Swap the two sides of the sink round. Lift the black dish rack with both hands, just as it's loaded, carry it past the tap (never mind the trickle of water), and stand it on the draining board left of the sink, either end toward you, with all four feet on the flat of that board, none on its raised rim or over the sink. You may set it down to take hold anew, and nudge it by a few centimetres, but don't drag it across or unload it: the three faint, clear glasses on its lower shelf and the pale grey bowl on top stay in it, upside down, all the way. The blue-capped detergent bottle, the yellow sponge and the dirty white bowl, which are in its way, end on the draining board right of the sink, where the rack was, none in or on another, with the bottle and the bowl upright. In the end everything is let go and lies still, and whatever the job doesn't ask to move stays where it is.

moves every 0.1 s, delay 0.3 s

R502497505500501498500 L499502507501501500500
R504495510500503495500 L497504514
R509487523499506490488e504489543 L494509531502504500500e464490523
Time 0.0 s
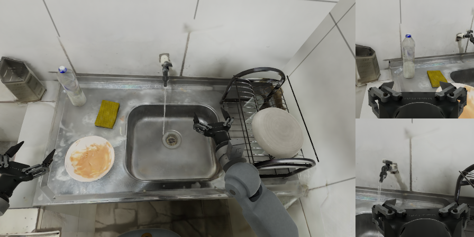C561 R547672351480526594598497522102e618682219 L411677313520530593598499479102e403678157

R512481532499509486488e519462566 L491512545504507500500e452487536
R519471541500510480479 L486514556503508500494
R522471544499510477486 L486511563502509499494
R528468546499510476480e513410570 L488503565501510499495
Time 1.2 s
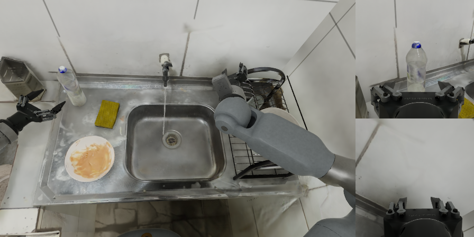C561 R576650388526534590569428507050e626609262 L410680363543523587590500456096e375671206

R563497479488485493500
R560501478487485495500e518494445
R559501481487485495500e509492458
R553500490491488495500
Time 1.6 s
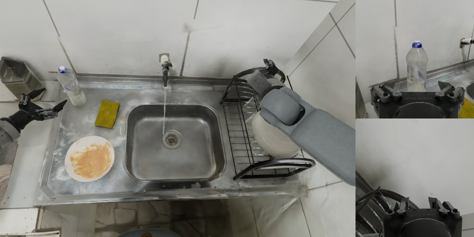C561 R598646384512545588551421534044e632591244 L410681363543523587590500456096e375672207

R545504497493491497500
R527507503495495498500
R517505508498499498500
R504505505
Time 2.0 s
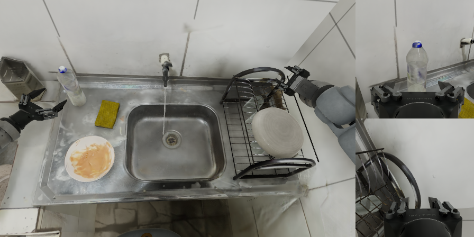C561 R616649378496559581536425556044e635590232 L410681363543523587590500456096e375672207

R502503501
hold
hold
L504502507
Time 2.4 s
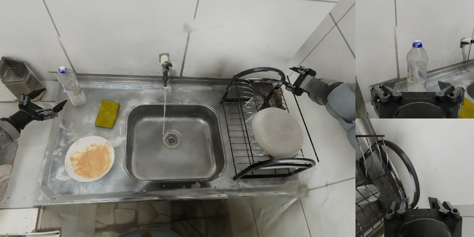C561 R620650380497560580534426558044e635589233 L410681363543523587590500456096e375672208

L508503514
L514504525
L516506533
L515507530
L511506525
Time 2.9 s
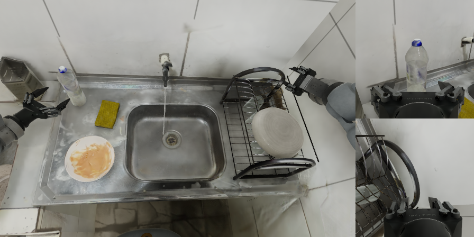C561 R620650380497560580534426558044e635589233 L413683369543523587590500456096e377674213

L506503517
L504501511
L501499506501500501460
L501499503501500501460
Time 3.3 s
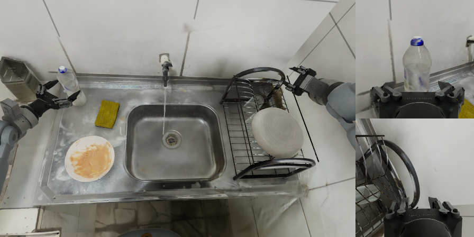C561 R620650380497560580534426558044e635589233 L418686379543523587590499456096e381677222

L500498502500500500460
L501497502500500500460
L501497502501500500460
L501496501501500500460
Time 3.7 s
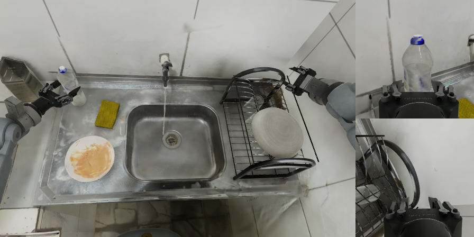C561 R620650380497560580534426558044e635589233 L419686380543523587590500456061e381677224

L500491501501500499460
L500486501
L500475501
L499464501e491487504
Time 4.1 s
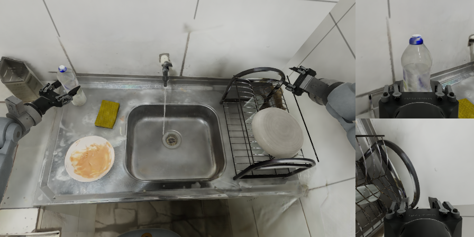C561 R620650380497560580534426558044e635589233 L419686380543524587590500456061e381677225

L499465502e490487504
L501476501
L503488500
L500491500
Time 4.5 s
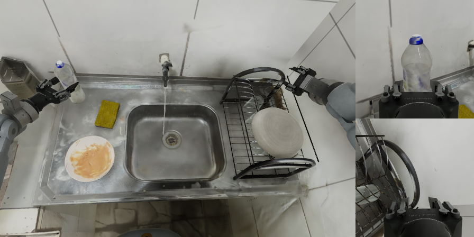C561 R620650380497560580534426558044e635589233 L418677381542523588590500456061e380675225

L500493501
L500493501
L500493501
L500493501
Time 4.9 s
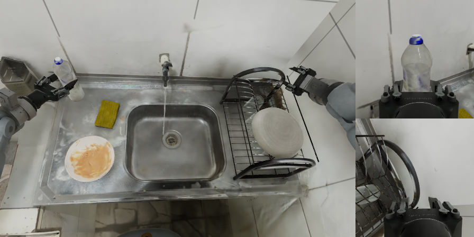C561 R620650380497560580534426558044e635589233 L419676380543524587590500456061e379673225

L500494500
L500496500
L499497500
hold
hold
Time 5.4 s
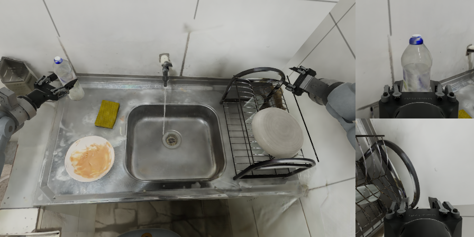C561 R620650380497560580534426558044e635589233 L419675380543523587590500456061e379673226

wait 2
L506497498
L511495497
L527495491
L541496486e501504494
L558495481e504506495
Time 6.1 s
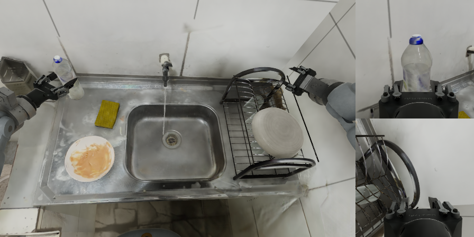C561 R620650380497560580534426558044e635589233 L420673380543522588590500456061e379674225

L564496478499501501490
L569497476
L570495476500501500490
L568496477e512510507
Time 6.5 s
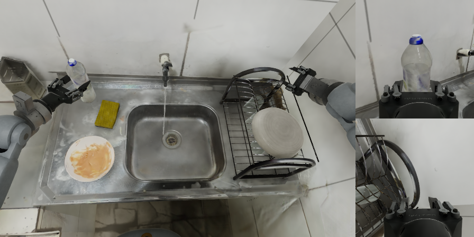C561 R620650380497560580534426558044e635589233 L438671374541523588591500458061e381677224

L568496476e511507510
L567496479501500500490
L569496480
L570497484e529514526
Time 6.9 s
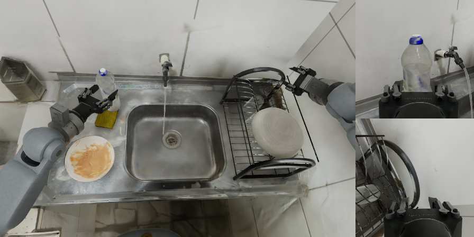C561 R620650380497560580534426558044e635589233 L464670366540524588591500458061e389683227

L568496489e530509531
L568497495500500501490
L569499500
L565500512500500500490
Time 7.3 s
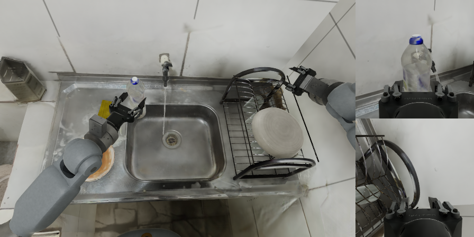C561 R620650380497560580534426558044e635589233 L491669360540523589591500459061e401689236

L562503520
L555505532500498501490e542488542
L550506541e536479545
L542509549
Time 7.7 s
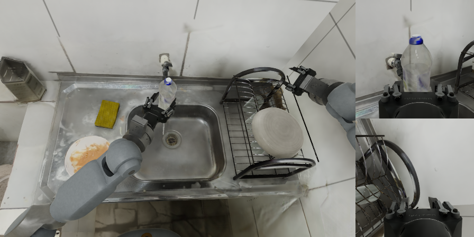C561 R620650380497560580534426558044e635589233 L518668364539522589591499460061e420691251

L539513549499498501490
L532520546
L530524540e522473529
L521530531e512475524
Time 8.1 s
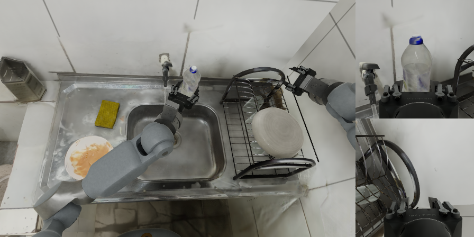C561 R620650380497560580534426558044e635589233 L537669382538522590592499462061e435684266

L514530524500498503490
L509530513
L506526506e503494505
L502518503e496492506
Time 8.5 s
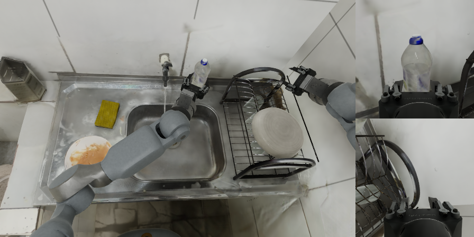C561 R620650380497560580534426558044e635589233 L546678395536522591593499463061e443677274

L501512501
L500505501
L500504500
L501501499500500501535e495492506
